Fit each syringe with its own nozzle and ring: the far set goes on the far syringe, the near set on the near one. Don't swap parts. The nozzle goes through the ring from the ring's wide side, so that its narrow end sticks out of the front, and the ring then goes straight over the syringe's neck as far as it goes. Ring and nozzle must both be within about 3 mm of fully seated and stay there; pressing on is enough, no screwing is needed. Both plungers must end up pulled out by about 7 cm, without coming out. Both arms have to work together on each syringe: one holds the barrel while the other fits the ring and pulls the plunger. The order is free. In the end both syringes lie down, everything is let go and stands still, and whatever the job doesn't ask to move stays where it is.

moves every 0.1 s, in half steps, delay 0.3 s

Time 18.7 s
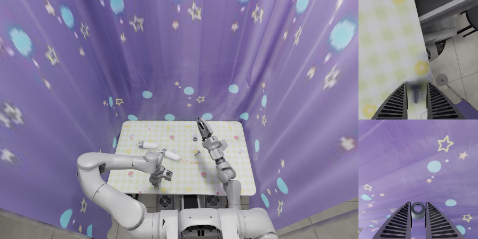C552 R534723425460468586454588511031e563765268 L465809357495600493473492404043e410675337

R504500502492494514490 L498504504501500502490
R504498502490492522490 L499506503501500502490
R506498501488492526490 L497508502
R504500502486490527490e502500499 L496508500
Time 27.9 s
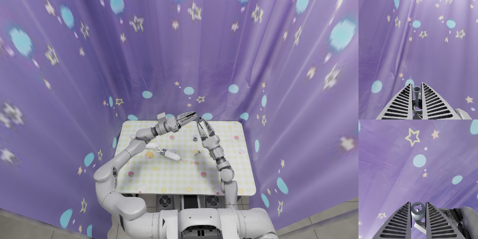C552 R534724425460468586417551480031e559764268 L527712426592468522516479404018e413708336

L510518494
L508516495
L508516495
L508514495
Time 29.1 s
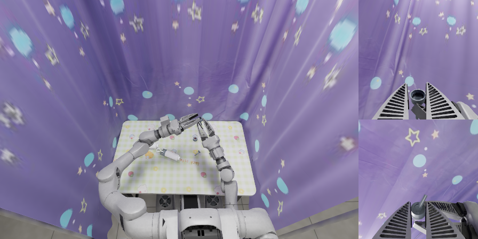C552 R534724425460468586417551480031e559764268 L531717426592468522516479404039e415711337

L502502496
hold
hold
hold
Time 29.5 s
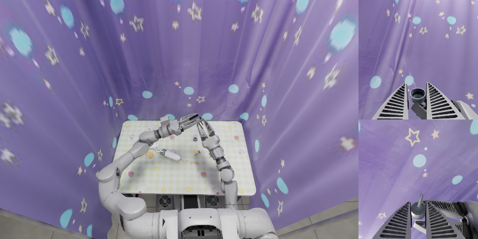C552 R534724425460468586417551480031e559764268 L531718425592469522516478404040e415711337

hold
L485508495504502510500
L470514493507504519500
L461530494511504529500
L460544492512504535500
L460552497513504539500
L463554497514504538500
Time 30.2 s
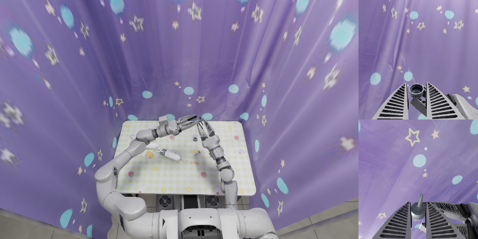C552 R534724425460468586417551480031e559764268 L528721424595476519515483403040e413708336

L467558500514504538540
L468564499513504536540
L468564499513504536523e490484492
L470566497515504535500e490488492
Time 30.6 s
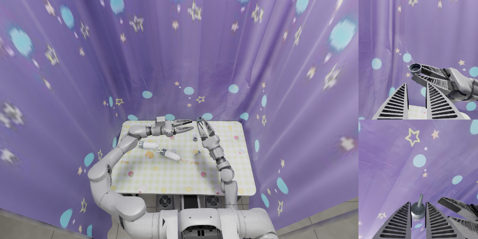C552 R534724425460468586417551480031e559764268 L521732421599501514514496401049e409700335

L482544497508502521500
L482544497508504521500
L477560498511506529500
L482544497508504521500
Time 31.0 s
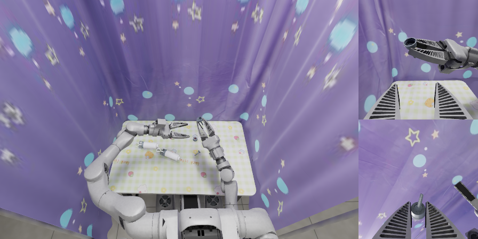C552 R534724425460468586417551480031e559764268 L516745420596524511510508401080e407697334

L479542497508504521500
L472558494511508529500
L480542498509506522500
L481540496509508522500
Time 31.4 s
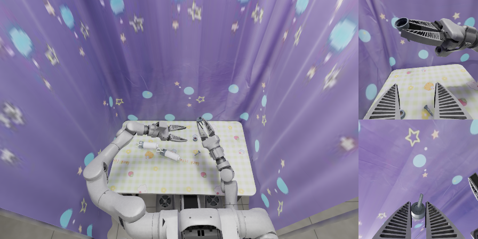C552 R534724425460468586417551480031e559764268 L512755419592538510505515401080e407695334

L473558491511510529500
L480542494508508521500
L476540492508508521500
L466554488508512528500
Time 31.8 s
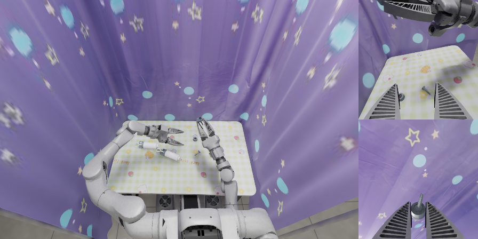C552 R534724425460468586417551480031e559764268 L507766418584554508496521402080e407692334

L476538492507510522500
L476534492507510522500
L464550485508514528500
L474536488506510520500
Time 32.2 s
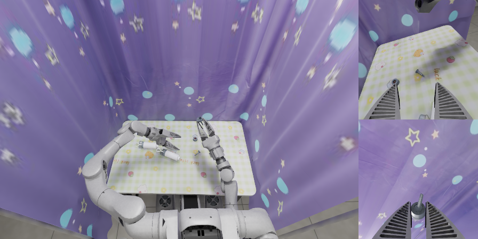C552 R534724425460468586417551480031e559764268 L501776416574567506485525404080e407691335

L479526489505510516500
L474532488506512520500
L475530490504512518500
L484520493504508514500
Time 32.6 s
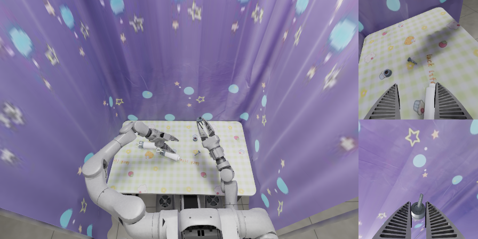C552 R534724425460468586417551480031e559764268 L495784413563577504474526407080e408689335

L487518494502506511500
L490518495503504508500
L491516496503504508500
L492512498501504506500
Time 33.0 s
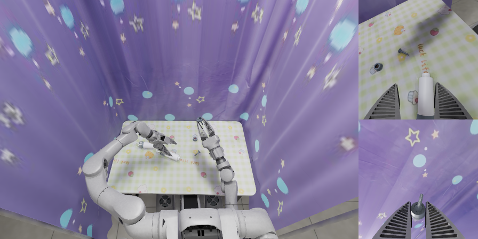C552 R534724425460468586417551480031e559764268 L490789411554584502465524409080e409688336

L493510500
L494510499502502503500
L494512499503502505500
L494512499501502506500
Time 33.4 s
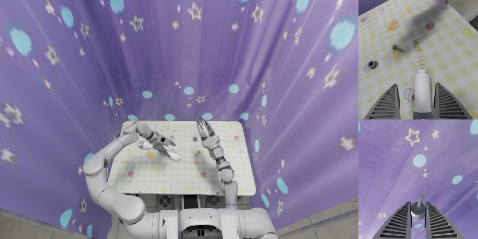C552 R534724425460468586417551480031e559764268 L488792410550587501462523410080e409688336

L496508500e507488507
Le506488506
L504490510
L506492506
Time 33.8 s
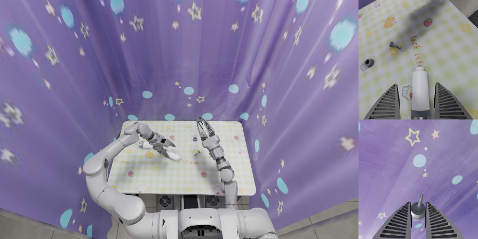C552 R534724425460468586417551480031e559764268 L487795409547588501460522411080e409688337

L506496501
hold
hold
hold
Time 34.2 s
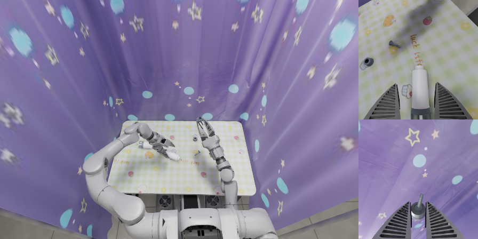C552 R534724425460468586417551480031e559764268 L487795410546589502460523411080e409687337

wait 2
R500500500512508478490 L500510504500502500485
R500500500520516457490 L503522508500502500485
R496500498518514461490 L501524506500502500493
R498496497517512466490 L498522504
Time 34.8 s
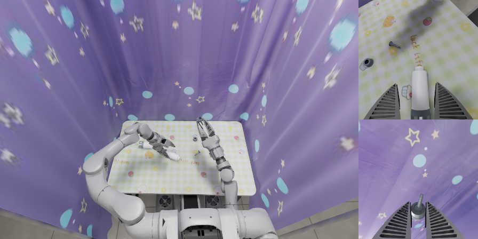C552 R534723425460468586418554482031e559764268 L487795410547588501460523411076e410687337

R496498498517512463490 L495524503
R496498498517512463490 L496526500
R495496496514508473490 L496520500
R495496496513508475490 L496518500
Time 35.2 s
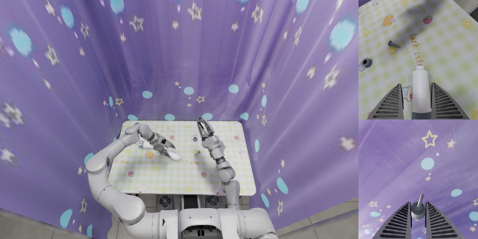C552 R535724426461469586435576498031e563765268 L488798411548588501459523412063e411689339

R493498497514508473490 L495518503
R493498497514508473490 L494520501
R496498498512508474490 L496518500
R496498498510508478490 L496516500
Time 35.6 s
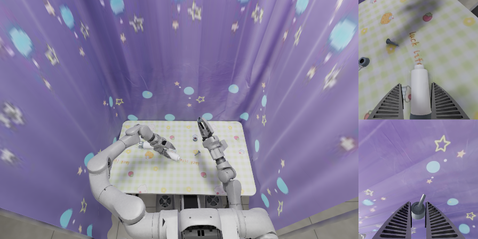C552 R535724426461468586452587510031e566765268 L488802410548588501459523412063e412690339

R499498498510508478490 L497514502e507496507
R499500498510508478490 L494514501e507496507
R499502498511506479490 L498502508
R497502499509506480490 L500504507
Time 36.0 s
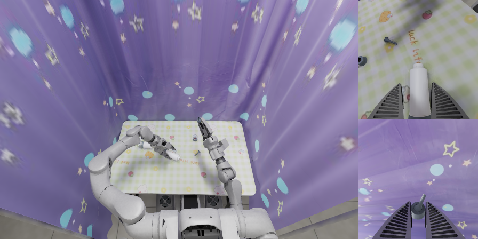C552 R534723425461468586469593520031e568766268 L488805410548588500459523412063e413691340

R498504501507506481490 L499506503
R499500498508506483490 L500508500
R499498498508506486490 L498508501
R497500499509506480490 L498508501
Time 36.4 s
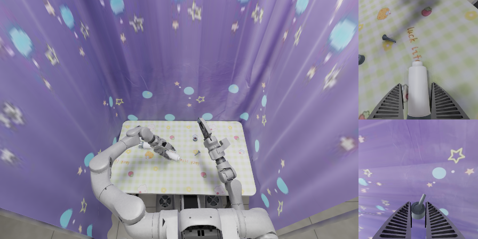C552 R534723425460469586484595527031e570766268 L487806411547588501459523412063e414691341

R499500498510508475490 L497510499
R499500498514510473490 L497510499
R499498498514510473490 L496510500
R498502501510508478490 L497510502
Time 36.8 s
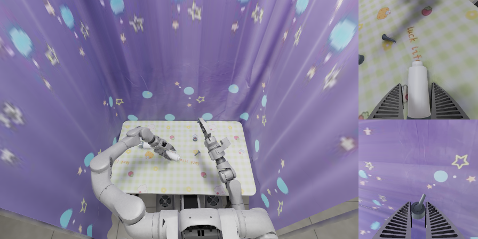C552 R534723425460469586497594533031e572766268 L488807411548588501459523412063e414692341

R497500499504504488490 L496510500
L496510500
L496508500
R500504500 L494508501
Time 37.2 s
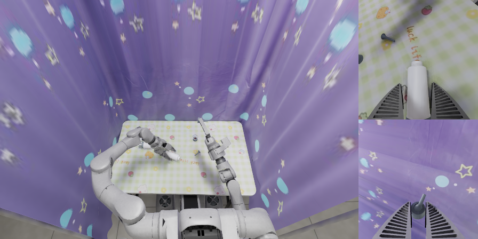C552 R534723425461469586515591540031e574766267 L488808410548588501459523412063e414692341

R500504500 L494506501
L494504501
L497504502
L497504502
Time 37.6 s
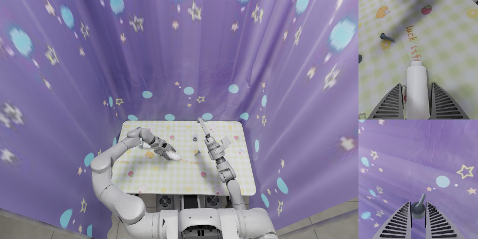C552 R534723425460468586516590540031e574766267 L488809410548588501459523412063e414693341

L497504502
L496502500
hold
hold
hold
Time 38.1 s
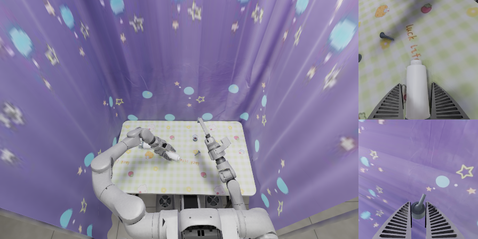C552 R534723425460469586516590540031e574766267 L488809411547588501459523412063e414693342

hold
L500500500500500500460
L500500500500500500460
L500500500500500500460
L500500500500500500460
L500500500500500500460
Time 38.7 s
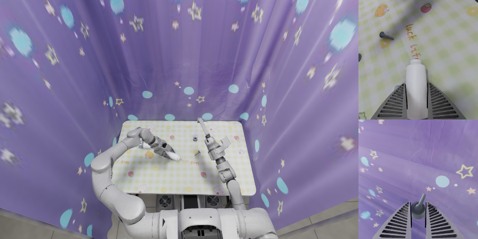C552 R534723425460469586516590540031e574766267 L487809411547588501459523412045e414693341

L500500500500500500460
hold
L500498500
L500486500
L500474500
L507452507502498496490
L516434514505496492490
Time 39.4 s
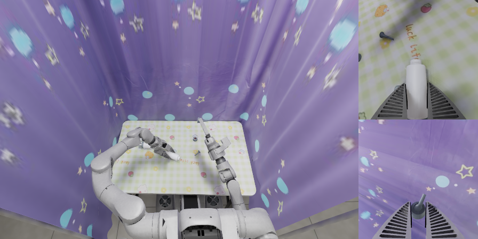C552 R534723425460469586516590540031e574766267 L487809410547588501459523412044e414692341

L527412524509494487490
L535398533511494484490
L535392544511492484490
L532392548511492484490
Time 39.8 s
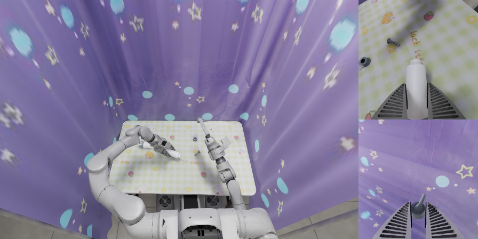C552 R534723425460469586516590540031e574766267 L489800412550587503460526412044e412689339

L531390549511494484490e490488488
L527390547510494482490e491492489
L526402533507494484490
L524400535507496484490
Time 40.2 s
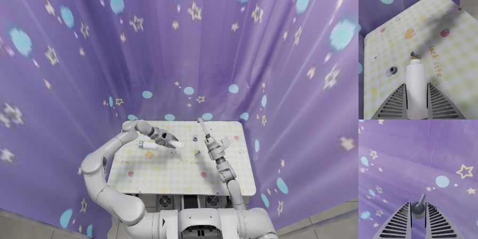C552 R534723425460469586516590540031e574766267 L496779420559580513467537413044e409684336

L530390533507496484490
L534388528507496484490
L543388520508496483490
L549388514508498483490
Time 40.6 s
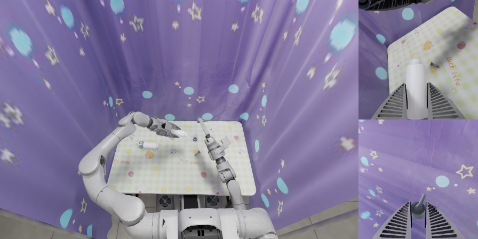C552 R534723425460469586516590540031e574766267 L501758428567572519475546415044e407681335

L551406506506498487490e498496497
L554424499505498490490e499502498
L534474490500500493490
L513494494
